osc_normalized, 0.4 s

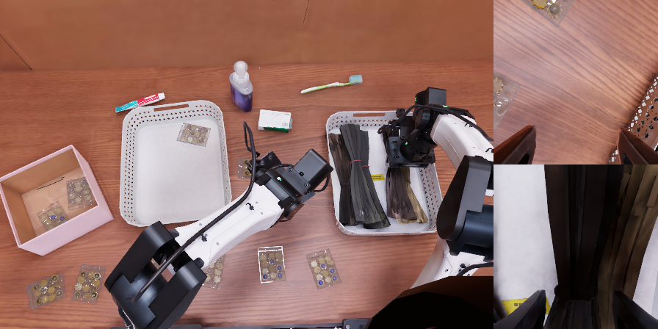R 403 -342 42, 11 -1 -99, -4 -100 0, 43. L 301 -45 105, 38 -16 -91, 46 -82 34, 53. Camera 6 58 896, 42 -1 -91, -3 -100 0

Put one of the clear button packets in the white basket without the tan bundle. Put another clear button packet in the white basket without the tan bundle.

[0.027, -0.001, 0.256, -0.003, -0.028, 0.000, 0.06, -0.109, 0.258, -0.018, 0.053, 0.017, 0.160, -0.32]
